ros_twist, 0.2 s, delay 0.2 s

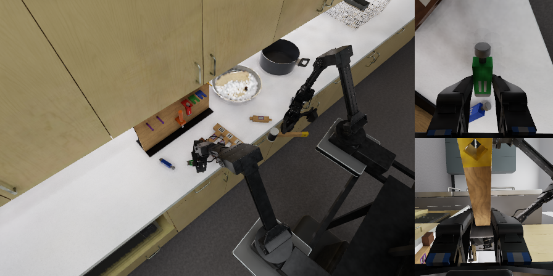R 218 -150 198, -28 96 0, 0 0 100, 22. L 476 180 47, 23 4 -97, -74 66 -15, 24. Camera 85 525 1132, 35 -39 -86, -75 -67 0

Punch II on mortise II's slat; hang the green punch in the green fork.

right_twist: {linear: {x: 0.000, y: 0.000, z: 0.000}, angular: {x: 0.00, y: 0.00, z: 0.00}}
right_gripper: {position: 0.007}
left_twist: {linear: {x: 0.003, y: -0.133, z: 0.026}, angular: {x: -0.52, y: -0.20, z: 0.46}}
left_gripper: {position: 0.010}
